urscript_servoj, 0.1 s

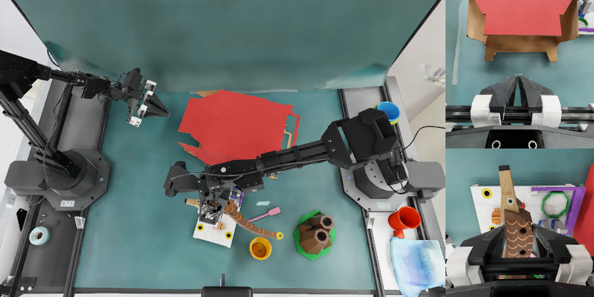R joints 12 32 -21 -1 80 26, -99 23 108, 1 0 -100, 97 -25 1, 38. L joints 70 10 49 -82 64 147, 208 196 78, -20 -88 -44, -97 23 -2, 0. Camera -304 -1 906, 42 1 -91, 0 -100 -1
servoj([0.2056, 0.5534, -0.3731, -0.0248, 1.3972, 0.4622]) # right
rq_move(107) # right
servoj([1.2256, 0.1763, 0.8565, -1.4277, 1.1257, 2.5637]) # left
rq_move(255) # left

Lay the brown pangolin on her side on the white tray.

servoj([0.2021, 0.5551, -0.3437, -0.0271, 1.3710, 0.4661]) # right
rq_move(255) # right
servoj([1.2233, 0.1809, 0.8746, -1.4270, 1.1474, 2.5689]) # left
